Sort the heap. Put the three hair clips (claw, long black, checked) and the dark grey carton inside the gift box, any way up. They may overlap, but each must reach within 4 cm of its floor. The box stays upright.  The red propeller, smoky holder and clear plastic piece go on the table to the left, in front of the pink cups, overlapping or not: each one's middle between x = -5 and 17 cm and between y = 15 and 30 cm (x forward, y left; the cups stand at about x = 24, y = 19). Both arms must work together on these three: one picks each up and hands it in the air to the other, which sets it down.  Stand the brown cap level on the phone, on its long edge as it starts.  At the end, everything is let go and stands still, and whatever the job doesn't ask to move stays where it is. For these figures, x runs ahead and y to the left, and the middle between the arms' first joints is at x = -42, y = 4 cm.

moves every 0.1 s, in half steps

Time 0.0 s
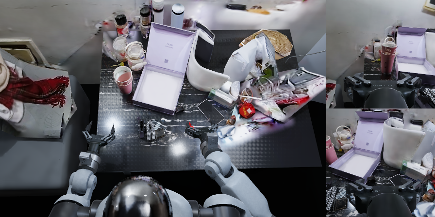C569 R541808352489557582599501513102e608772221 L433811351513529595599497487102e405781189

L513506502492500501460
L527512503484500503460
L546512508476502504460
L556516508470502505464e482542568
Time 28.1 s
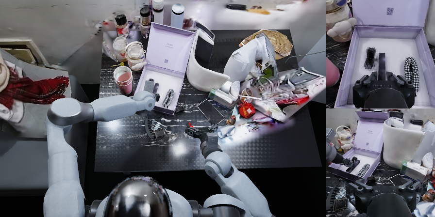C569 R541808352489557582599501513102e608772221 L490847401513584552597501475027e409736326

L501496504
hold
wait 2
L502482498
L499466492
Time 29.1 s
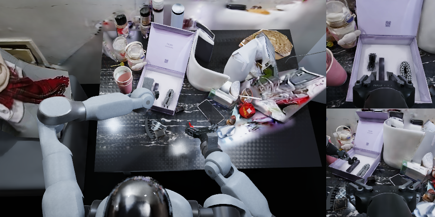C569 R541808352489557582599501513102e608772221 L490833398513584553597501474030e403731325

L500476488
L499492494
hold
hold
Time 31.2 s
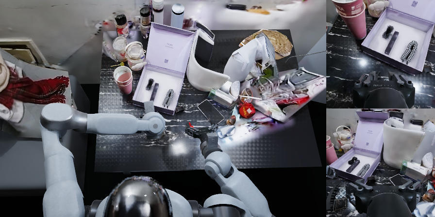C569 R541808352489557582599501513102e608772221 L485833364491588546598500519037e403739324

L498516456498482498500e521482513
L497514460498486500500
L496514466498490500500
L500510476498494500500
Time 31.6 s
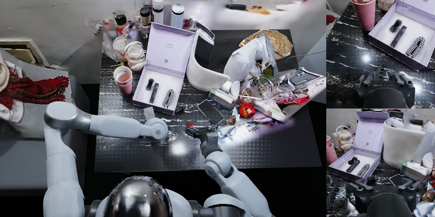C569 R541808352489557582599501513102e608772221 L484835358487589544596500528037e406738325

L500510480498494500500e521472513
L501506484500494498500e523464514
L501502492502496500500
L500506486498496500500
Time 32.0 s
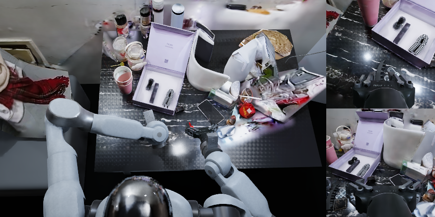C569 R541808352489557582599501513102e608772221 L483837354486589542595500532037e409734327

L501508484498494500500
L500508486e515490505
L502506487500496500500e515486505
hold
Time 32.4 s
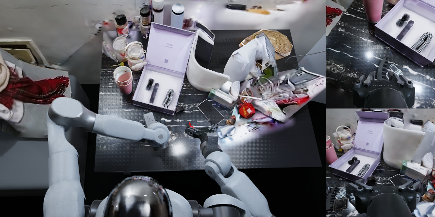C569 R541808352489557582599501513102e608772221 L483838351484590541593500536037e411733327

hold
hold
hold
L499510514500508500500
L495522529500516500500
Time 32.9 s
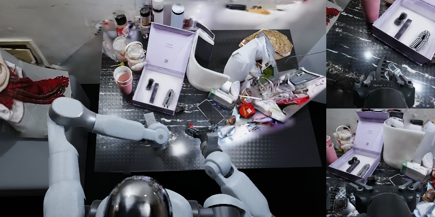C569 R541808352489557582599501513102e608772221 L484839352486590541595500532037e411733327

L489532532500516500500
L488538526500512500500
L494542513500506500500
L495544507
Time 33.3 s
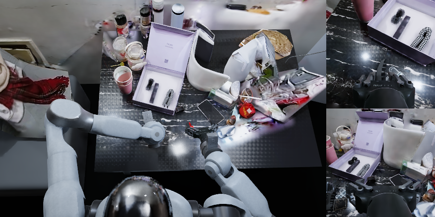C569 R541808352489557582599501513102e608772221 L482847356489590542597500525037e409735326

L496528503500500502463
L500508502500500502463
L501500504502500500470
L501500504502500500471
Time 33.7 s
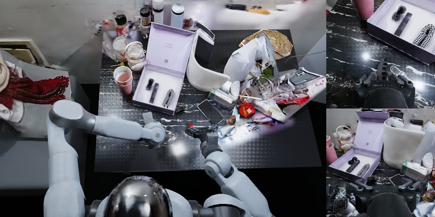C569 R541808352489557582599501513102e608772221 L482849356488590542597501525031e410737326

L500500502500500500471
L500480502
L500460502
L503434504
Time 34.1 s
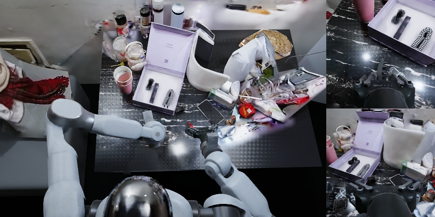C569 R541808352489557582599501513102e608772221 L482844357488590542597501526031e409734327

L502422500
L504430501
L504444501
L500472498
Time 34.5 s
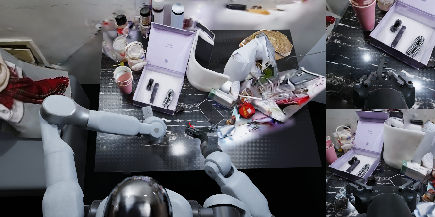C569 R541808352489557582599501513102e608772221 L482832357488590542597501525031e406727327

L502490500
hold
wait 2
L508500523502508500490
L517498548502516500490
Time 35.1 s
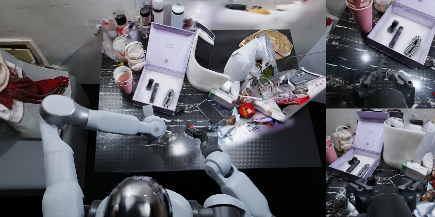C569 R541808352489557582599501513102e608772221 L484831359490590542598501521031e406727327

L522496569504518499490
L523494575504520499490
L525494573504520499490
L523494575504520499490
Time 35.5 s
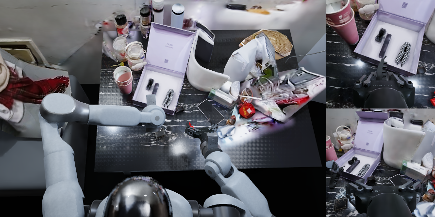C569 R541808352489557582599501513102e608772221 L489830372497589545600500506031e407725327

L525496575504520499490e508512501
L523494575504518501490e508516501
L525496573502518500490
L527496574502520500490
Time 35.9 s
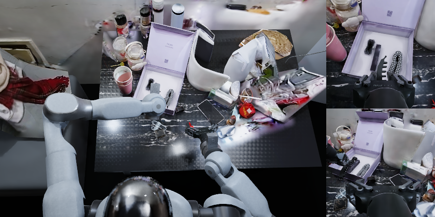C569 R541808352489557582599501513102e608772221 L495830385504589546600500490031e410727328

L522494577504520499490
L521506575504520499490e519516503
L519520572504518501490e523528502
L516524554502514500490
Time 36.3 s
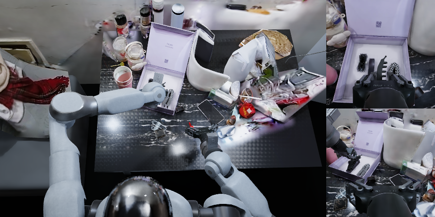C569 R541808352489557582599501513102e608772221 L500832399512588547597500475031e414729329

L508540531
L497560517
L496564501
L498552500e509542492
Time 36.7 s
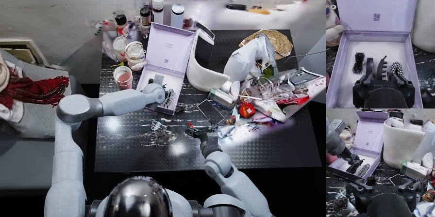C569 R541808352489557582599501513102e608772221 L500842401512588546596500474031e417734329

L501544506e509544492
L500532500500498500514
L500510500500500500508
L503496506500500500506
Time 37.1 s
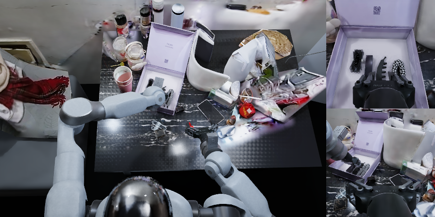C569 R541808352489557582599501513102e608772221 L500848401512588547597501474038e418740328

L501496506
L501498504
hold
L501480496
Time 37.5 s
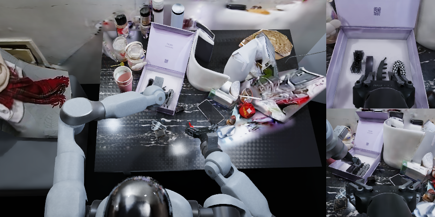C569 R541808352489557582599501513102e608772221 L500847401512588546597501474038e418739328

L499464492
L500440488
L497428482
L501434482e467480496
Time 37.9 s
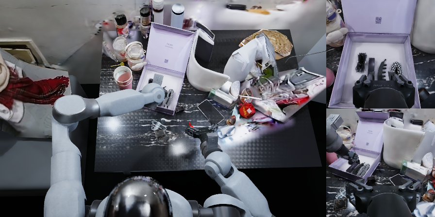C569 R541808352489557582599501513102e608772221 L499836399511588547597501475038e414734328

L503448483e473488497
L504476489
L503492495
hold
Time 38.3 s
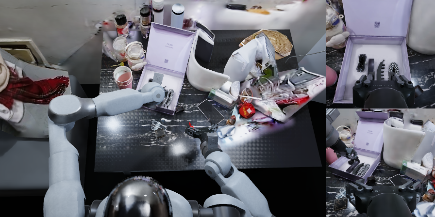C569 R541808352489557582599501513102e608772221 L499831398512588547597501474038e411733328

hold
R500504500500494498474 L495498493502506498500
R500508500497486496474 L490496488502510498500
R505516503497476492480e568416539 L480496479504518497500
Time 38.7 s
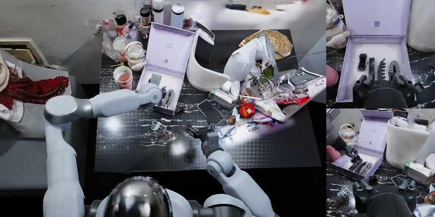C569 R540809352483558580598500521078e612767222 L498830396516587547595500469038e407732326

R505522503496470491495e578392553 L483492473503524495500
R509526503495464485500 L476496466503524495500
R507526503494464487500 L480492465503526495500
R509524506496464489500 L479494459503528495500e448468481
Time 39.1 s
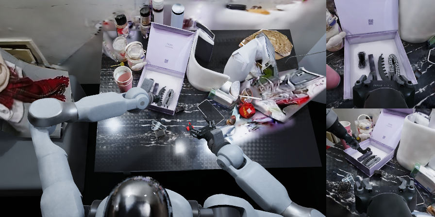C569 R540813351467562571589495545076e623750231 L493829390527585545588497453038e395729322

R509524506496464489500e526442542 L475492464503526495500e452464480
R511526506496466487500e518456542 L475494464503526495500
R510522508496466487500 L476496466503526495500
R507522507496466489500 L475498464503526495500
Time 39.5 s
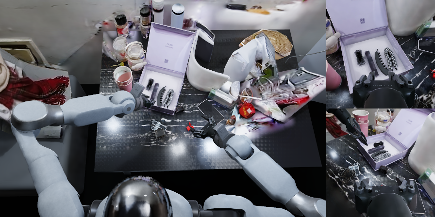C569 R540818351455567559573490568076e626743239 L488828383538583542577496437038e385723317

R508522511496466491500 L475498464503526495500
R506524509496466491500 L475498464503526495500e468472477
R506522511496466491500 L476498466503526495500e472470479
R504520509496466491500 L474500468504526497500
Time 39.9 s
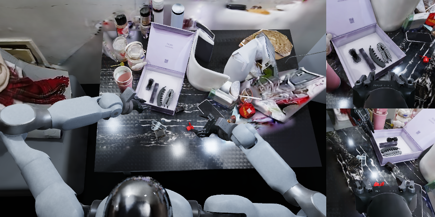C569 R540823351447572545554488583076e625747244 L484827377547580536565496424038e379719313

R504520511496466491500 L472502468504524497500
R502520510496464491500 L474502468503524495500
R502520512496466491500 L474502466503526495500
R502520512496466491500 L472504466503526495500
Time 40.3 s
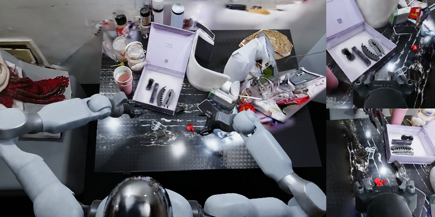C569 R541828352443578525526488596076e622753254 L478828369557578527547496412038e372717308

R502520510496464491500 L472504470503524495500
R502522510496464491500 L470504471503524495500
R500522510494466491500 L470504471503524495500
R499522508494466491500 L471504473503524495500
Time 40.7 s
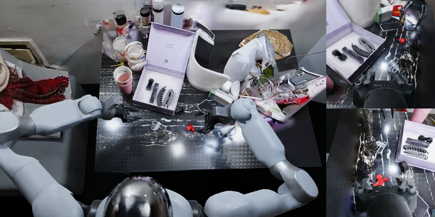C569 R541832352444583507499491600076e617758266 L473828362564575518530497405038e368716304

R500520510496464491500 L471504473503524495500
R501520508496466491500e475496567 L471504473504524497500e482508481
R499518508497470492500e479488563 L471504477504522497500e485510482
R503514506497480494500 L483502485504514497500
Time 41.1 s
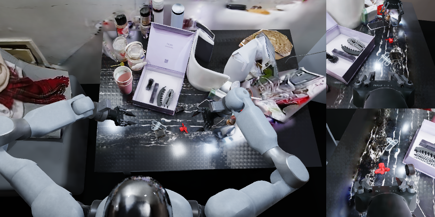C569 R541836353449586492476494597076e612758278 L468829356568573509514499401038e366717301

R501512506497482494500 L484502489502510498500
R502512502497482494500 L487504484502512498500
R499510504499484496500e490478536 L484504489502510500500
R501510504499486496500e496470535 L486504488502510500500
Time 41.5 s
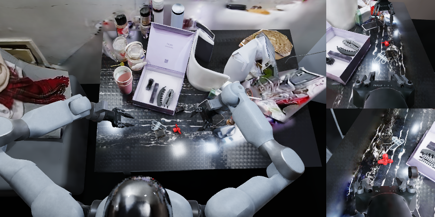C569 R541838353453587485464496593076e609757284 L466829353570572504506500400038e365717300

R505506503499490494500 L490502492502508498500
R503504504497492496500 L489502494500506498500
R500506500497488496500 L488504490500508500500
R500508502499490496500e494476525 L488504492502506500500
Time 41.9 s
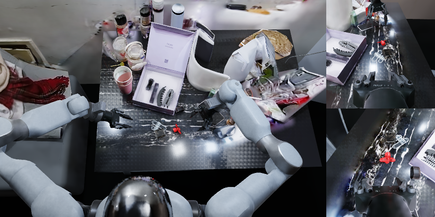C569 R541840353457588481457499590076e608755289 L465829351571571501501500400038e365717299

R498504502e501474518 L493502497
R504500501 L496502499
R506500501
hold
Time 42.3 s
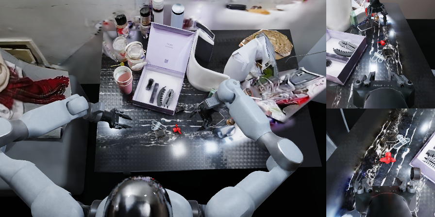C569 R541840354458588480456499590076e608752291 L464829351571570501501501400038e364717299

L498502498
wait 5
R477498496497502507500
R454498492494504511500
R439502488494504513500
R433504488494504513500e490500514
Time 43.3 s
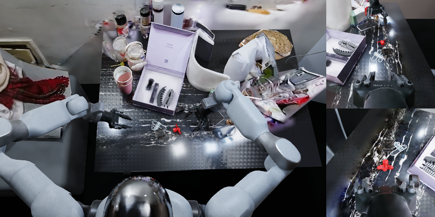C569 R532839352450584479459499591076e606754291 L464829351571570501500501400038e364717299

R432504486493504516500e491498516
R436504485492504514500
R458522491495504509500
R476540492
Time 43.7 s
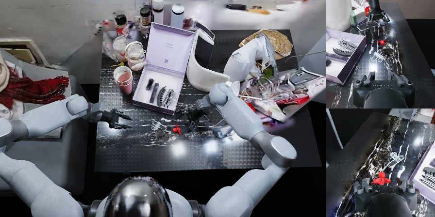C569 R522842351443579478462498592076e604755293 L464829351571570501500501400038e364717299

R491548494
R497550494e486506513
R499532496498500500460e490498512
R502512498498498498460
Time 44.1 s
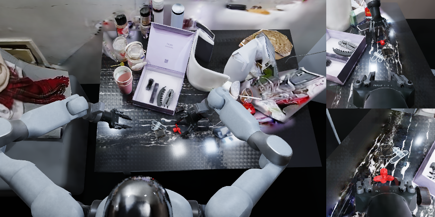C569 R522850350443579477462499592062e602756295 L464829351571570501500501400038e364717299

R498498502500498500460
R496498501500500500460
R498500498500500500460
R498500498500500500460
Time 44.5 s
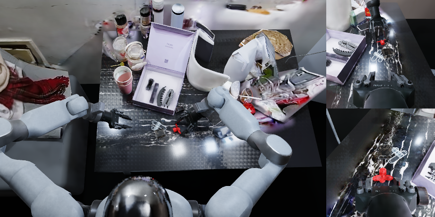C569 R521849350443579477461499592058e602756295 L464829351571570501500501400038e364717299

R498480498
R498458498
R498446500
R498444500
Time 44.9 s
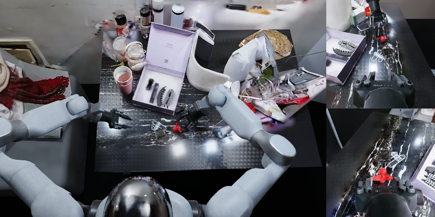C569 R521842350443579477462499592058e604754294 L464829351571570501500501400038e364717299

R498466498
R498486500e503488506
Re499492506
hold
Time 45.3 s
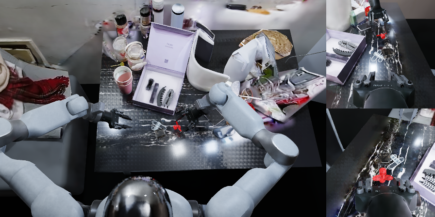C569 R521839350443579477462499592058e605751294 L464829351571570501500501400038e364717299

hold
hold
R471496499500508500490 L514498498
R445490498500516500490 L525496493
R427486491500518500490 L537494489
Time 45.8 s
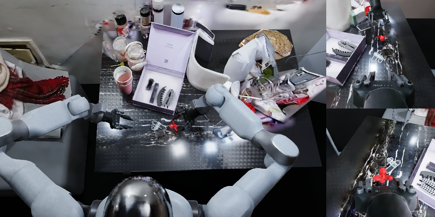C569 R516838351442579481468499595058e606751294 L465829351571571501501501400038e365717299

R423486489500520500490 L543490490
R421486490498520502490 L545490490
R447490489498512502490 L531492492
R450490491500512502490 L525496493
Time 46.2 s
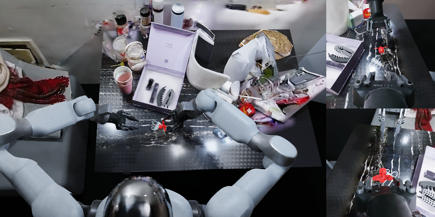C569 R502835350439579490482499598058e605754294 L473828349571571501501501400038e367717302

R440490494500518500490 L524500496
R433488489498516500490 L528500495498502500500
R445490489500510502490 L522498496
R458492493500510502490 L516502499e503512504
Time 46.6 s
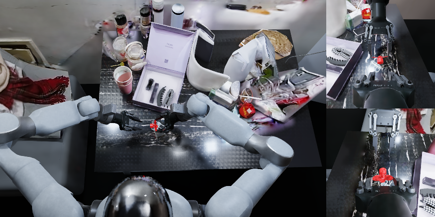C569 R492834349439579497494499600058e603756294 L477828348571571500500500400038e369718304

R464494494498510500490 L512506500e502514502
R466494494500506500490 L510508500
R471494495500506502490 L509506503
R477496494 L509504503
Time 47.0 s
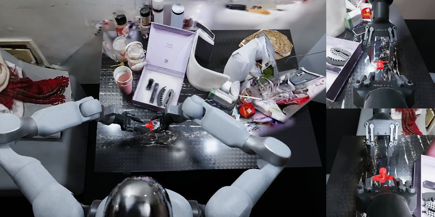C569 R487833349438579500499499600058e601758294 L478830348571571500500500400038e369720304

R485498495498502500490e497492509 L506502501
R487498496e498488513 L509504503
R490500500 L513508502
R487500498 L514510501
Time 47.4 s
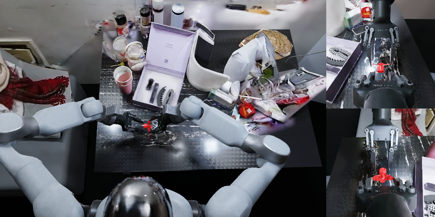C569 R484832348438579500500499600058e601757296 L479832348570571500500500400038e370720305

R487500498 L511508502
R494500499 L509502503502500500462
R496500499e501492506 L505500503502500500462
L504498501500500500474
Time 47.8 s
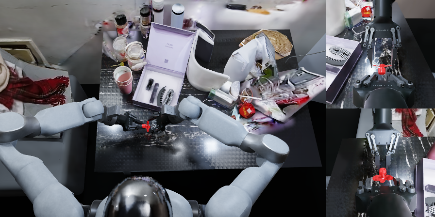C569 R483832348438579500500500600058e600757297 L480833348570571500500500400019e371721306

L506498499500500498482
L506496499500500498482
L506496499500500500482
L506496501
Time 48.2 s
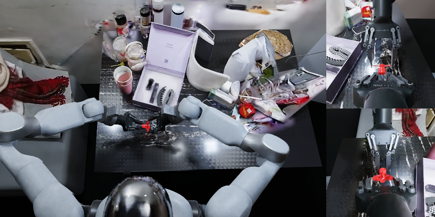C569 R483832348439579500500500600058e600757297 L480833348570571500500500400019e371721306

L506496499
L506496499
L506496501
L506496501
L506496499
L506496499
L506496501
L506496501
L506496499
L506496499
L506496501
L506496501
L506496499
L506496499
L506496501
L506496501
L506496499
L506496499
L506496499
L506496501
L506496499
L506496499
L506496499
L506496499
R500500500500500500517 L506498499
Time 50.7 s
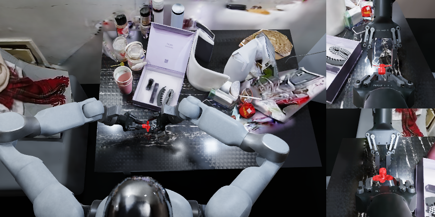C569 R483832348438579500500500600058e600757297 L480833348570571500500500400019e371721306

R500500500500500500517 L504498499
R500500500500500500514 L504498499
hold
hold
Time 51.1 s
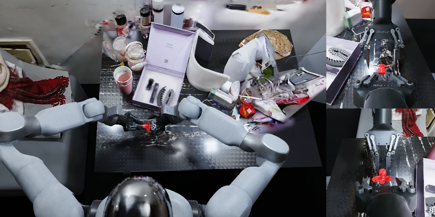C569 R483832348438579500500500600073e600756297 L480832348570571500500500400019e370721306

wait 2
R512496500 L476502502
R522492500 L454504504
R533492500 L430510506
R535492500 L424512505
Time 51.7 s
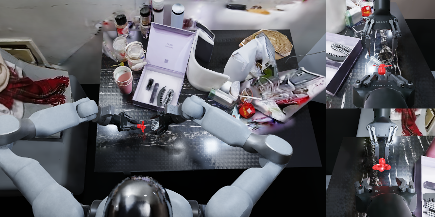C569 R487831348438579500500499600073e603755296 L472833348571571500499500400019e367721302

R532494498 L428510505
R528500497500494500500e516476497 L426510505e471510462
R526506495500488502500e509476505 L426510505e471512462
R528512497500488500500 L428512505
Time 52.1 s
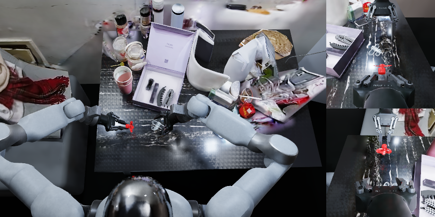C569 R492831348437578497494499600073e605751295 L458834349571571500500500400019e362721295

R530516499500488500500 L428510505
R530518497500486500500 L424510505
R530520499498488500500 L424512505
R532522498498488500482 L428520505
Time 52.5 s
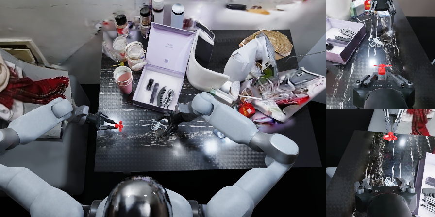C569 R497833347437577490484499599071e606750295 L445836350571570500500501400019e359722291

R530522499500486500482 L433524502
R524518498500488498487 L443524500e491518483
R520514497500490500500 L462528501e496520491
R518512497500490500500 L476530502
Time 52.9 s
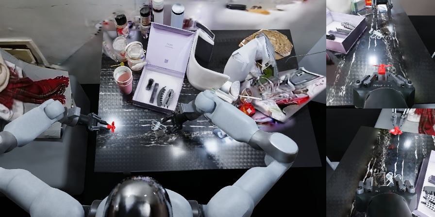C569 R502836346438577485475499597056e605750296 L435841350571571500500500400019e357724289

R520516497498490500500 L482530501
R512510498498494500500 L488520500
R508508501500496498500 L490516500
R506506499 L494518499
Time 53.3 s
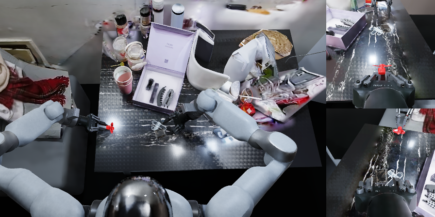C569 R504838346438577482471499596056e605750296 L434844350571571500500501400019e358726290

R506506497 L494520499
R506506497500496500500 L494518499
R508506497 L492518499
R508508499 L494518499
